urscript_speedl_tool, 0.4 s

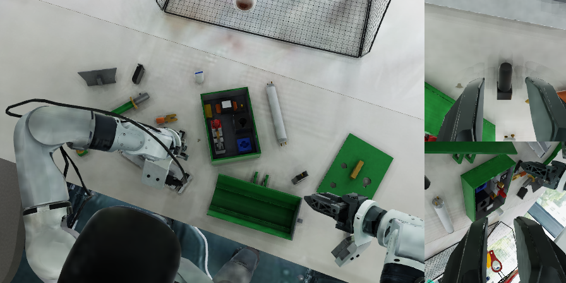R 180 734 103, -67 62 41, -73 -65 -22, 20. L -86 863 243, 11 95 28, -92 0 38, 29. Camera 889, -1 96 28, 100 1 0

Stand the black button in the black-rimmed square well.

speedl(in_tool([0.000, 0.000, 0.000, 0.00, 0.00, 0.00]), a=5) # right
rq_move(196) # right
speedl(in_tool([0.000, -0.001, 0.027, 0.00, 0.00, 0.00]), a=5) # left
rq_move(167) # left
